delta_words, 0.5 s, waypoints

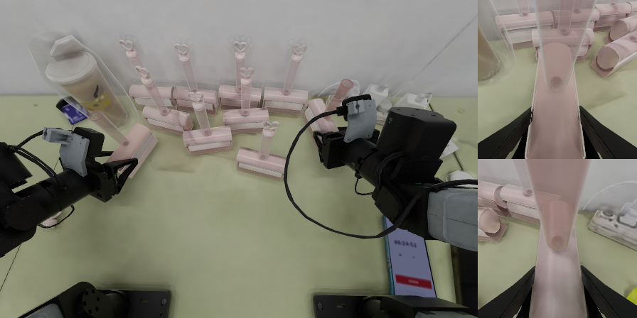R 201 387 248, -19 56 80, 97 1 23, 46. L -259 391 185, 38 55 75, 91 -7 -41, 46. Camera 451, -1 90 43, 100 1 0

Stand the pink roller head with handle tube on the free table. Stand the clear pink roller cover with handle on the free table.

R up 2 near 58 tipnear 1 ccw 13 tipleft 1 close 3 L right 13 up 1 near 23 cw 4 close 3
